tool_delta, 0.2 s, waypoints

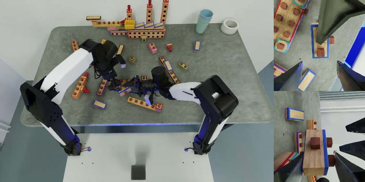R -63 699 399, -97 25 2, -25 -97 6, 43. L -110 656 386, 24 97 -8, 43 -17 -89, 52. Camera 823, -1 88 48, 100 1 0

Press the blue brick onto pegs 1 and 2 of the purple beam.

R499499501500499500457 L499501531500501500500
